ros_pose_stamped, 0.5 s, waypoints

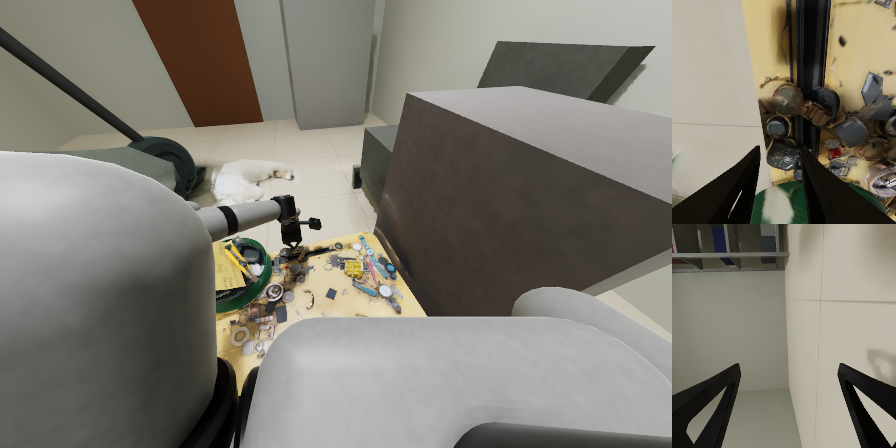R -250 -452 -122, -99 -1 -11, 11 -1 -99, 89. L 522 217 54, 1 2 -100, -97 -22 -2, 36. Base. Camera 64 59 629, 70 -1 -71, 0 -100 1
right_pose: {position: {x: -0.2498, y: -0.4517, z: -0.1222}, orientation: {x: -0.527, y: -0.525, z: 0.476, w: 0.469}}
right_gripper: {position: 0.0892}
left_pose: {position: {x: 0.5221, y: 0.2175, z: 0.0541}, orientation: {x: -0.783, y: 0.623, z: -0.001, w: 0.010}}
left_gripper: {position: 0.0359}
base: {forward: 0.0000, left: 0.0000, turn_left: 0.000}

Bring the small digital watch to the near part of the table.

right_pose: {position: {x: -0.2499, y: -0.4517, z: -0.1221}, orientation: {x: -0.527, y: -0.525, z: 0.476, w: 0.469}}
left_pose: {position: {x: 0.5301, y: 0.2183, z: 0.0469}, orientation: {x: -0.782, y: 0.623, z: -0.001, w: 0.009}}
left_gripper: {position: 0.0360}
